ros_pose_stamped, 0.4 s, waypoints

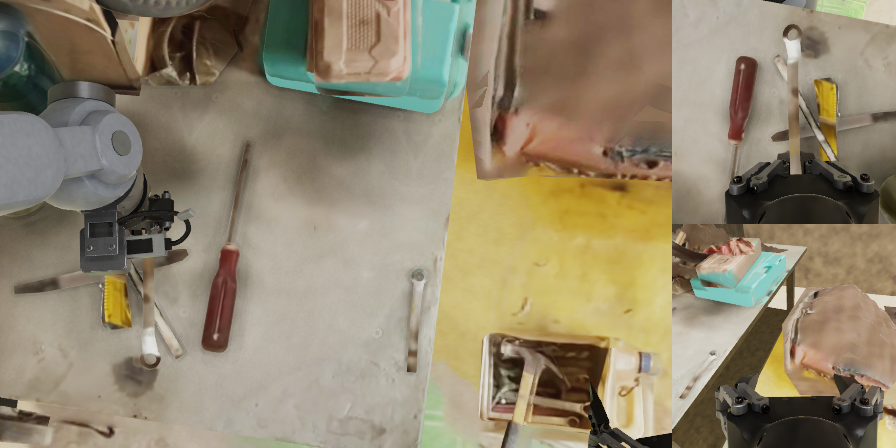R 303 -332 148, 79 20 -58, 25 -97 0, 90. L 413 213 86, -1 0 -100, -17 99 0, 12. Camera 175 -32 1165, 25 3 -97, 11 -99 0
right_pose: {position: {x: 0.3034, y: -0.3315, z: 0.1480}, orientation: {x: -0.880, y: -0.113, z: -0.457, w: 0.056}}
right_gripper: {position: 0.0898}
left_pose: {position: {x: 0.4131, y: 0.2125, z: 0.0863}, orientation: {x: 0.086, y: -0.996, z: -0.002, w: 0.004}}
left_gripper: {position: 0.0123}

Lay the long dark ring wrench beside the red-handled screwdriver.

left_pose: {position: {x: 0.4439, y: 0.0978, z: 0.0764}, orientation: {x: 0.006, y: -1.000, z: 0.001, w: 0.002}}
left_gripper: {position: 0.0000}
